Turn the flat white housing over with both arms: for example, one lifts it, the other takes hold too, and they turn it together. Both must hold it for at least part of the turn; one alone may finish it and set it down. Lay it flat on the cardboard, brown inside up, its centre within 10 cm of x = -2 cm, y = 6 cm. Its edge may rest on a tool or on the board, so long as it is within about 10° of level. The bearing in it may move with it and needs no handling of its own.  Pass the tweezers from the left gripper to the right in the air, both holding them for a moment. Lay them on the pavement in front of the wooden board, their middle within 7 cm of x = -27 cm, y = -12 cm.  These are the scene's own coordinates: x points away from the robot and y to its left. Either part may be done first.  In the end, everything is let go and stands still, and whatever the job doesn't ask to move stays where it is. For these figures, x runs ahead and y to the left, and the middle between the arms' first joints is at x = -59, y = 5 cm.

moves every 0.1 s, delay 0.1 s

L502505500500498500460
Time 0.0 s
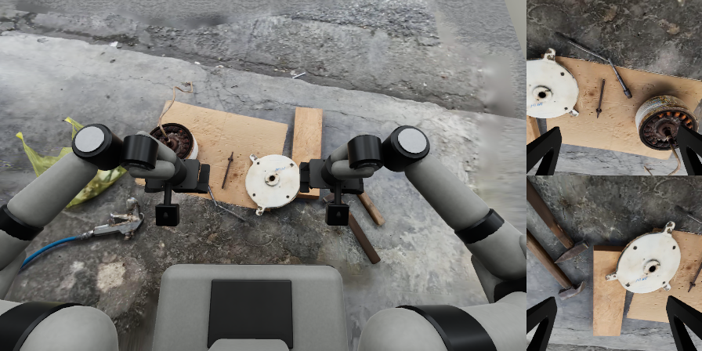C569 R539661304498600500400498503089e596603241 L456661304502600502400502502089e395604243

L505510498499496500460
L510521497499490500460e501502500
L517529496499486499481e503505500
L519533495499485500500
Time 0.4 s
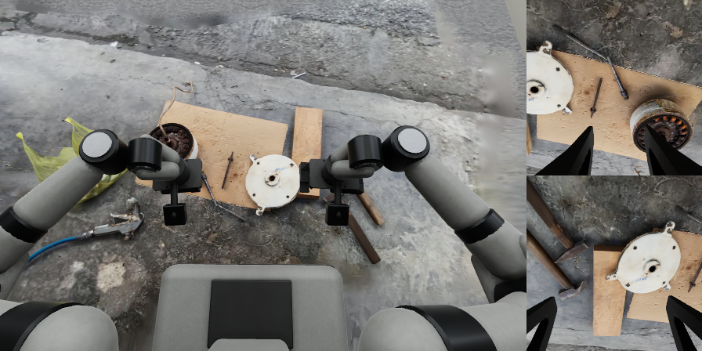C569 R539661304498600500400498503089e596603241 L458666304502600502400502491037e395606243

L519532498500484500500
L518525494499489499500
L517528491498489499500e506510502
L517530496499486499500e508511504
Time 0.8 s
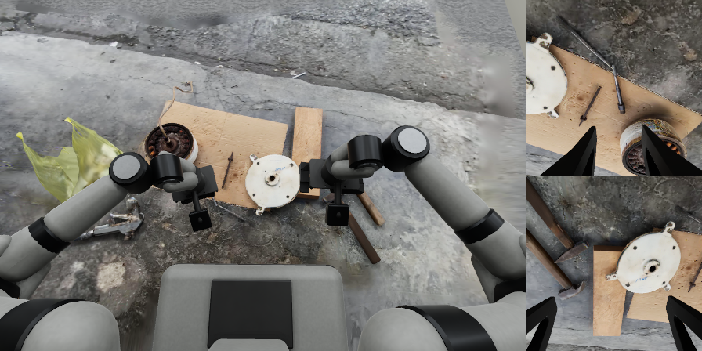C569 R539661304498600500400498503089e596603241 L463677304501600502404502471035e397612243

L515523498500489499500
L514523500500488500500
L517531497499485500500
L516528493498488499500e510516503
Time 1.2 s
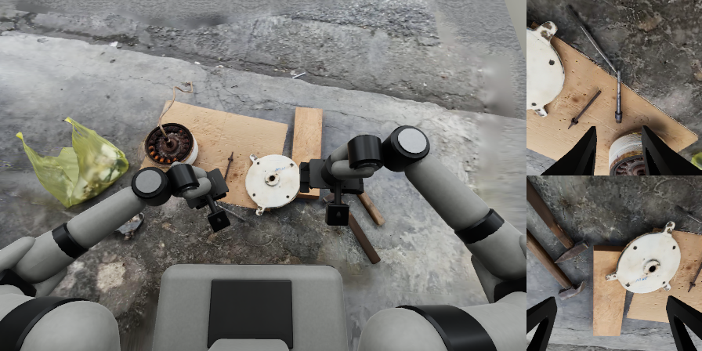C569 R539661304498600500400498503089e596603241 L468687305501600504412503453035e400617244

L516529491497488499500e511515503
L516528500500485500500
L516523500500489499500
L518526494498489499500
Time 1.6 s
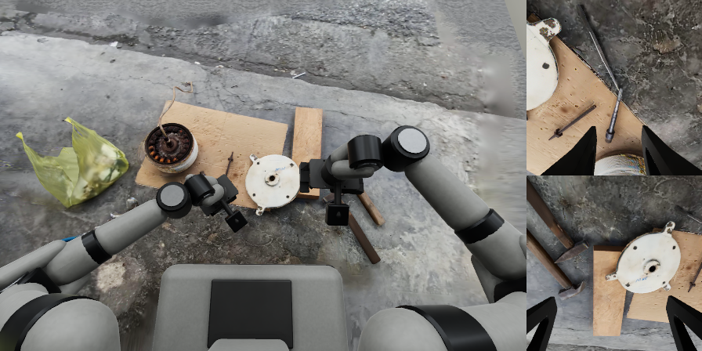C569 R539661304498600500400498503089e596603241 L473698304500600503423502437035e405625244

L518532494499485499500
L516527493498488499500e515517502
L518527492498489499500e517516503
L517529498500485500500
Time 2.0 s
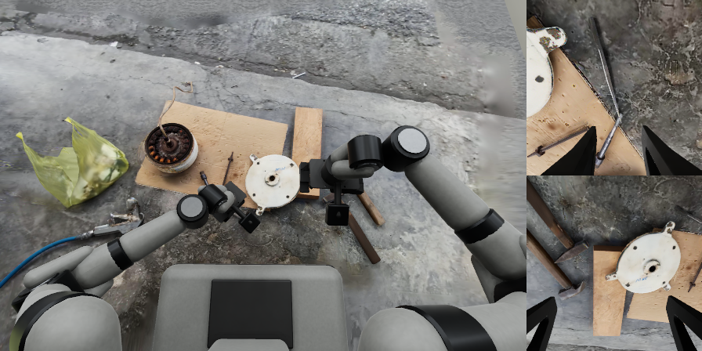C569 R539661304498600500400498503089e596603241 L478709302500600501435500424035e411634244

L517522499500489499500
L517523492498492498500
L514522495499492499500
L513521496500493500500
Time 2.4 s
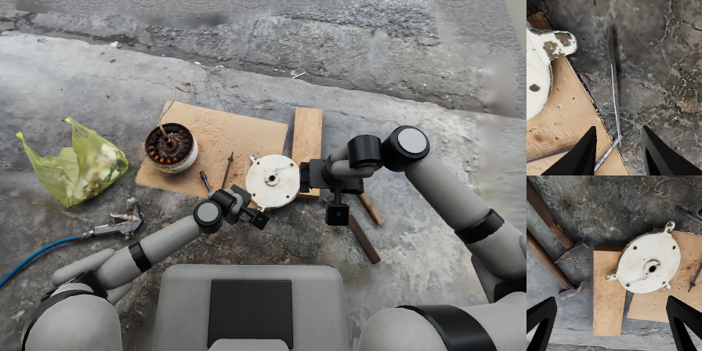C569 R539661304498600500400498503089e596603241 L482718303500600501449501414035e417640244

L511514496500496499500
L509511496
L507512496499499500500
L506511497
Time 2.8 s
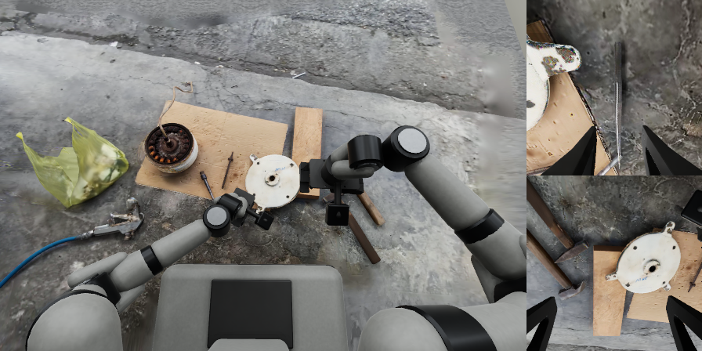C569 R539661304498600500400498503089e596603241 L484724302500600501453501412035e421644243

L507508498500499499500
L506507498
L504507497
L504507497
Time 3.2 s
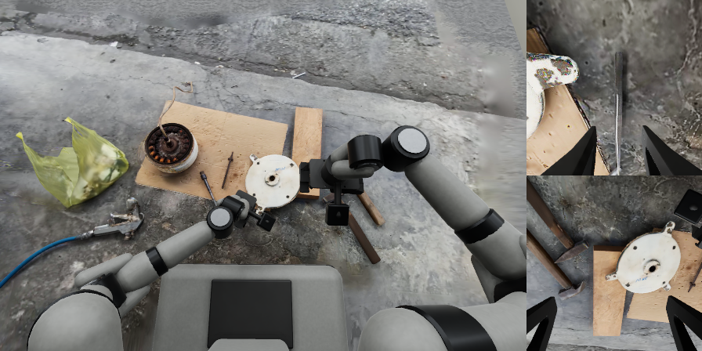C569 R539661304498600500400498503089e596603241 L485727301500600501454501411035e423645243

L506507498
L505506497
L504504498
L504502498
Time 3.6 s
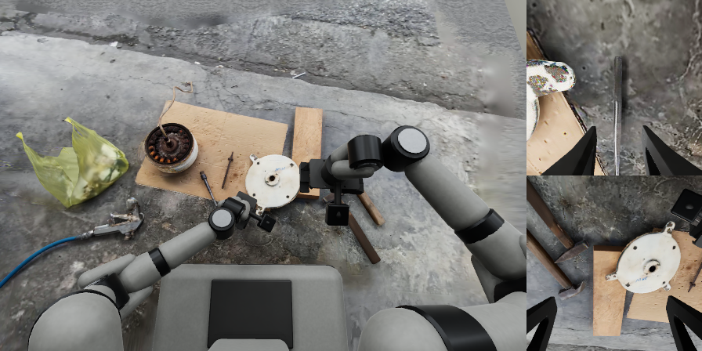C569 R539661304498600500400498503089e596603241 L486729301500600500455500411035e424646243

L504501498
L504501498
L504501498
L504501498
L503501498
L503501498
L502501498
L503501498
L502501498
L502500499
L502500499
L502501498
L503500498
L502501499
L502500499
L502500499
L502500499
L502500499
L502501498
L502501498
L502500499
L502500499
L502500499
L502502499
L502504499
L501506499
L500508499
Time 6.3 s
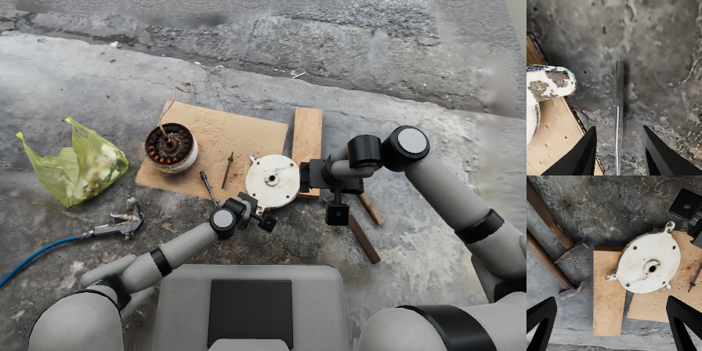C569 R539661304498600500400498503089e596603241 L487730301500600501455501411035e425647243

L501507499
L501506499500501500500
L501506501
L500506501
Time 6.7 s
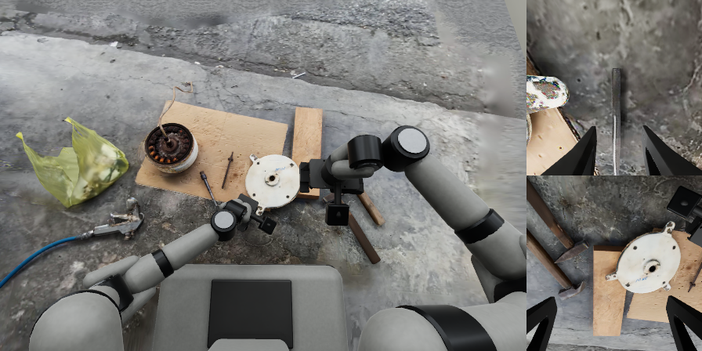C569 R539661304498600500400498503089e596603241 L487732300500600500454500411035e426647242

L500506501
L500506501
L500505500
L500505500
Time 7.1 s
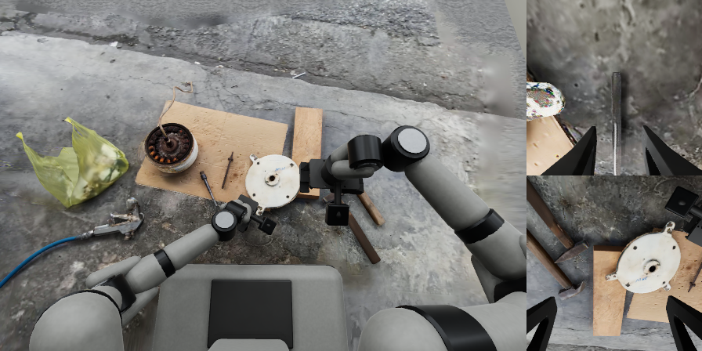C569 R539661304498600500400498503089e596603241 L487735300500600500454500411035e427648242

L500506501
L500505501
L500503501
L501503501
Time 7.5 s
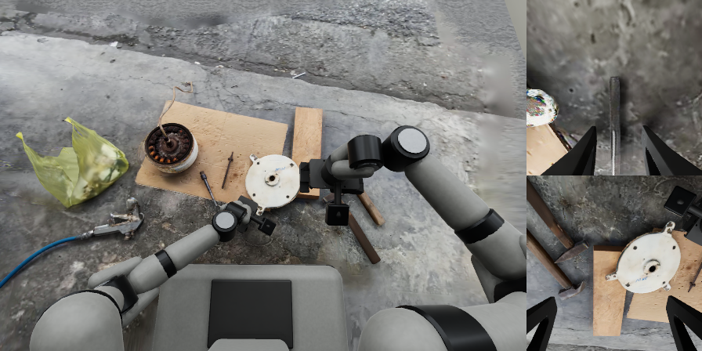C569 R539661304498600500400498503089e596603241 L487737300500600500454500411035e428648242

L500503501
L500503500
L500502501500501500465
L500500500500500500465
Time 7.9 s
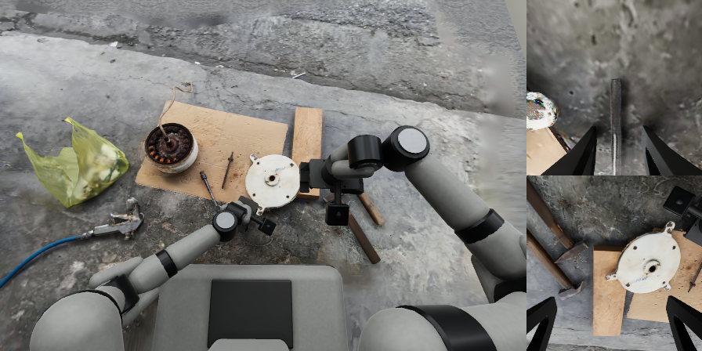C569 R539661304498600500400498503089e596603241 L487737301500600501453501412028e428649242

L500500500500500500479
L500500500500500500494
L500500499500500500494
R498501500499501502460 L501499499500500500494
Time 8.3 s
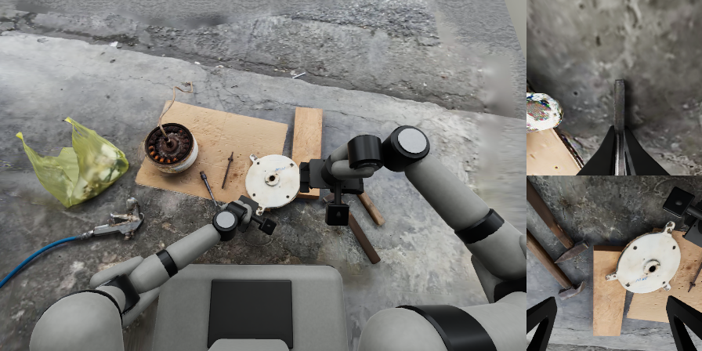C569 R539661304498600500400498503089e596603241 L487737301501600501453501412006e428649242

R497502499498502503460 L503498497
R493504497495504508463e500491500 L506490496
R489506495493506511483e500491500 L509482495
R489504497493508512500 L509474493499500498494
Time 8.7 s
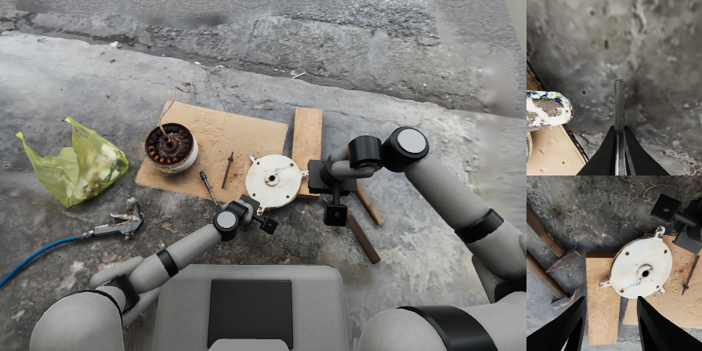C569 R536663302490599495401490506039e596603241 L489735301502600502453502412006e428648242

R488503498493509514500 L504470493499500496494
R486506496492509515500 L500469496500500491494
R487510494490510515500 L499472494499500487494
R487508495491509515500 L496475494500500484494
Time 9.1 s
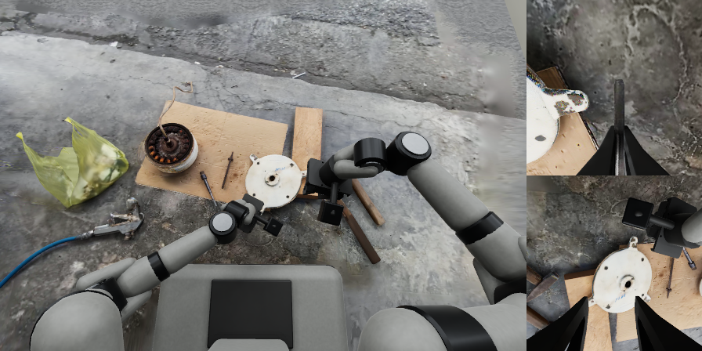C569 R531665300470594487406473520037e596604240 L493723298512599501453507412006e422646240

R487507496491509515500 L496476493500500482494
R485507496491509515500 L498478489499501481494
R485507495491509515500 L498478489499500481494
R485507495491509515500 L498477491499500482494
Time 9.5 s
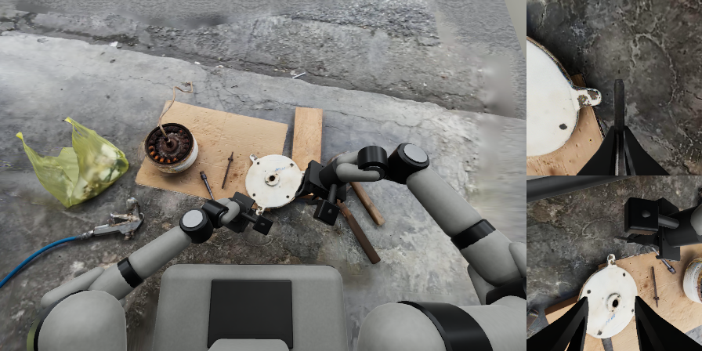C569 R525667298449584481417457535037e596608239 L493712297537593502456520412006e412642234

R486507496491509515500 L499477491499501482494
R485507496491509515500 L500477491499501481494
R485507496491509515500 L499476491500500481494
R485507496491509515500 L500476491500500481494
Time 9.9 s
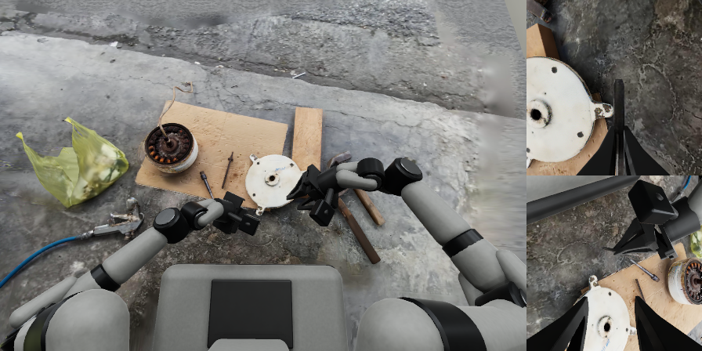C569 R520670297430569479432447550037e595614237 L493702294561579502462531413006e405638229

R485507495491508515500 L500475491499501481494
R485507494491508516500 L500475492499501481494
R485506495492508516500 L499475493500500481494
R485507494491509516500 L498478493499500481494
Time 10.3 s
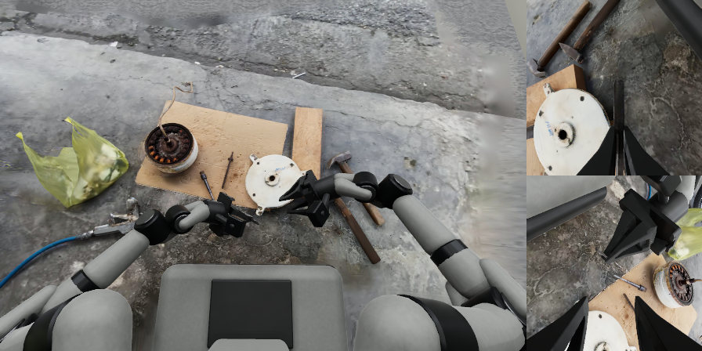C569 R514672296416550482451441564037e593621235 L494691292581559501471541414006e401635225

R484506494491509516500 L498478493499500481494
R485506494491508515500 L498477494499500481494
R485506494491508515500 L498476494499500481494
R486505495492508515500 L498478495499500482494
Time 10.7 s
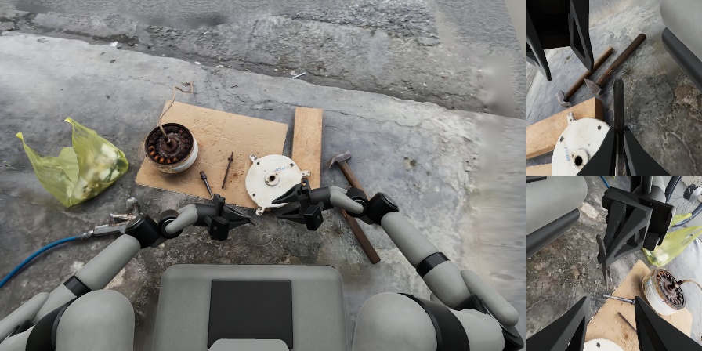C569 R509675294405530488472441576037e591629232 L495681289594535499482547414006e400635222

R487505494493506513500 L498480497500499484494
R490504495494505510500 L499484498500499487494
R492502498496505509500 L500485499499499490494
R494502499496504507500 L500488500499500492494
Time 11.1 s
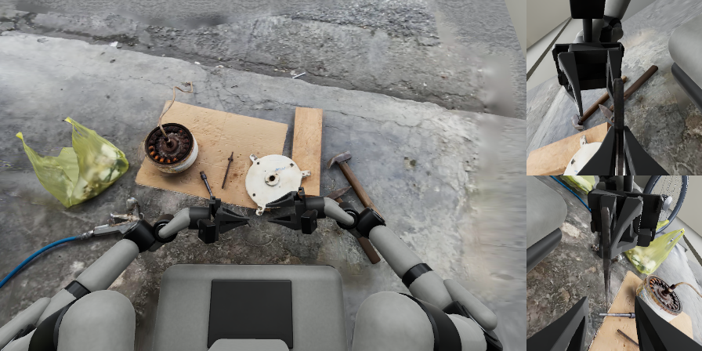C569 R504677292401514494488445583037e587635229 L494674287599516499491549414006e400637220

R495502498497503506500 L500489499500500493494
R495501499498503505500 L500492499500500493494
R496501499498503505500 L500492498500500494494
R497501499498502503500 L500495499499500496494
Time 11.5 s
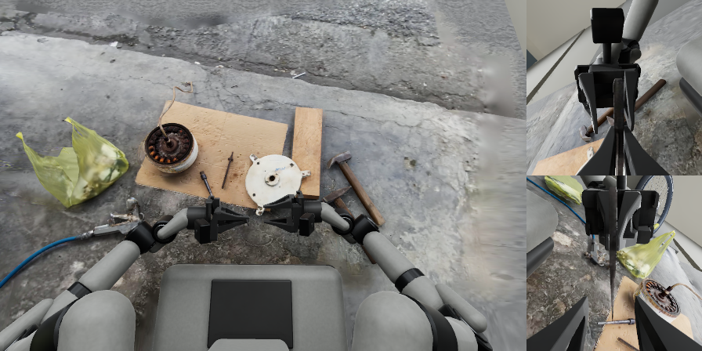C569 R502677292400506498495448585037e585638228 L494670287600507500496550414006e401638220

R498500500498502504500 L500494499499501496494
R497500500498502504500 L500493499500501495494
R497501498498501503500 L500495499500500496494
R498500498 L501497499
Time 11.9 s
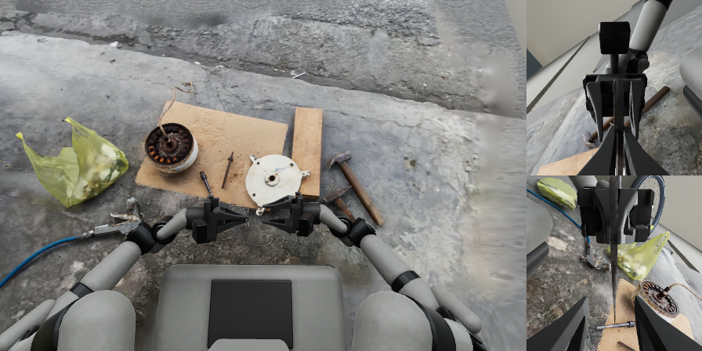C569 R501678292400502500499450586037e584640227 L494668287600502500499551414006e402639220

hold
L500498499
L500498500
L501498499
L500498500
L500498500
L500498500
L501498500
L500498500
hold
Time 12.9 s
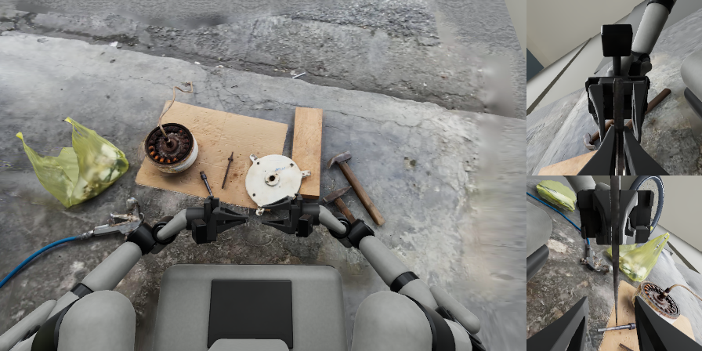C569 R501678291400501500499450587037e584640227 L494668286600501500500550414006e402639220

hold
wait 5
R498500500
R496500501
R490500501
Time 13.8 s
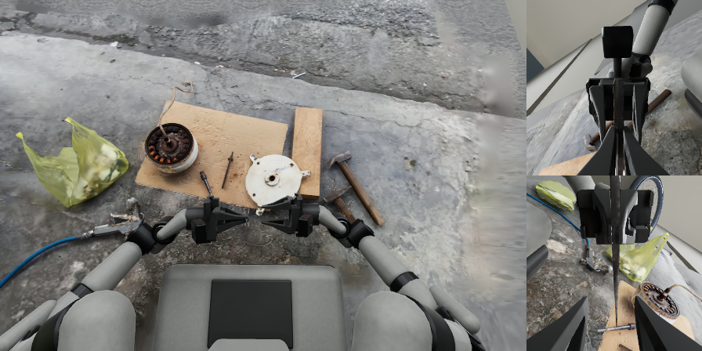C569 R501677292400501500500450587037e584640227 L494667286600500500500550414006e402639220

R486500502
R484501501
R485500501
R488500501
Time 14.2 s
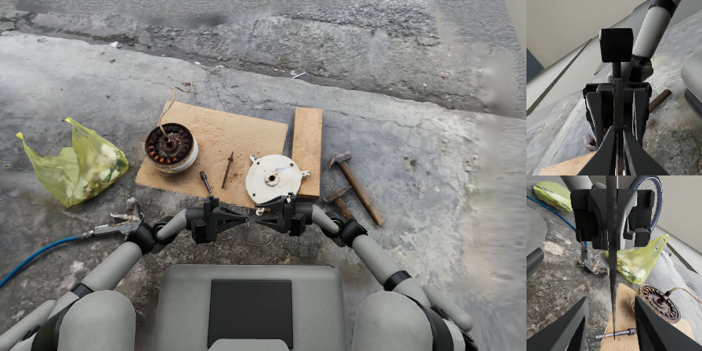C569 R496677292400500501500450587037e582642227 L494667286600500500500550413006e402639220

R491500501
R492500501
R492501501
R492501501
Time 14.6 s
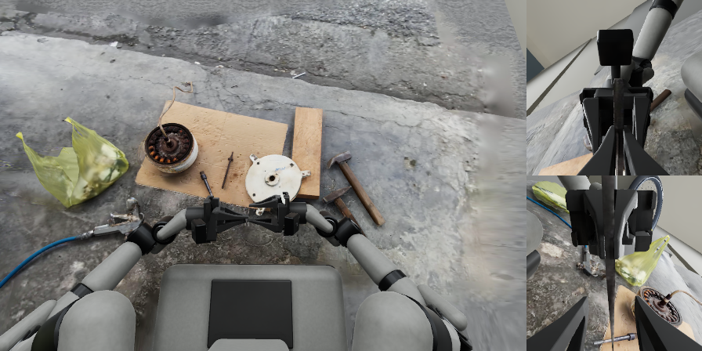C569 R493677293400500501500450587037e581643228 L494667286600500500500550413006e402639220

R493501501
R495501501500500500462
R496500501500500500462
R497500500500500499477
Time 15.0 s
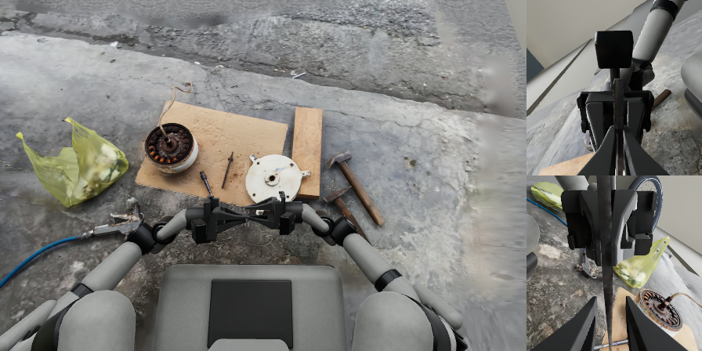C569 R490677293400500500500450587014e579644228 L494667287600500500500550414006e402639220

R499501501500500499495
R500501501500500499495
R500501501500500499495
L501500499500500500514
L501500500500500500510
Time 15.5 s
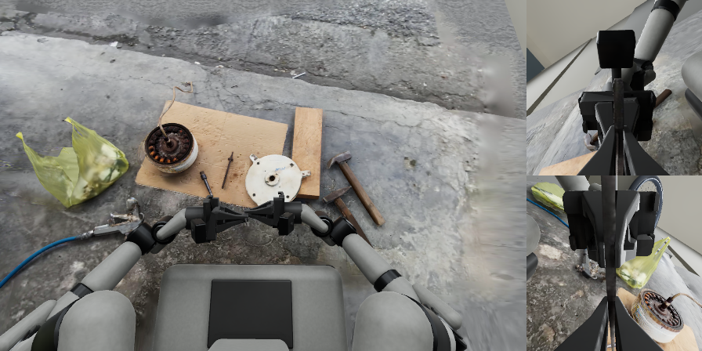C569 R490677293400500500500450587005e579645228 L493667287600500500500550413006e402639220

L500500500500500500508
hold
hold
hold
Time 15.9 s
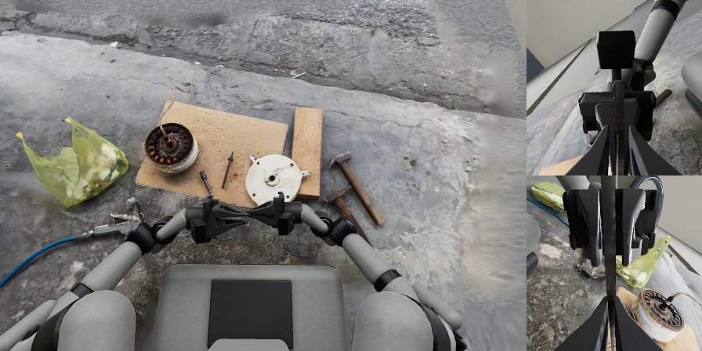C569 R490677293400500500500451587005e579645228 L493667287600500500500550413015e402639220

L496500500500500500538
R501500500 L491500500500500500538
R506503500500500498495 L480501501500500501525
R511505500501500495495 L471503503500500502506
